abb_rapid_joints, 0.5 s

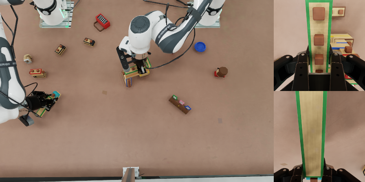R joints 3 46 -5 -77 27 92 31, 597 -416 92, -45 40 -79, -66 -75 0, 32. L joints -28 28 -20 -97 12 123 18, 467 47 172, 1 1 -100, -95 -32 -1, 32. Camera 885 16 1050, -32 2 -95, 1 100 2
T_ROB_R: MoveAbsJ [3.5,46.1,-5.5,-77.2,27.2,92.1,30.8], vmax, fine, tool0;
T_ROB_R: g_MoveTo 31.9;
T_ROB_L: MoveAbsJ [-28.1,28.1,-20.1,-96.9,12.2,123.1,17.7], vmax, fine, tool0;
T_ROB_L: g_MoveTo 32.4;

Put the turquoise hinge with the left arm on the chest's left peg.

T_ROB_R: MoveAbsJ [3.5,42.9,-3.0,-83.7,39.1,92.3,46.1], vmax, fine, tool0;
T_ROB_R: g_MoveTo 0.2;
T_ROB_L: MoveAbsJ [-28.3,28.6,-20.1,-96.4,12.1,123.3,17.3], vmax, fine, tool0;
T_ROB_L: g_MoveTo 0.0;
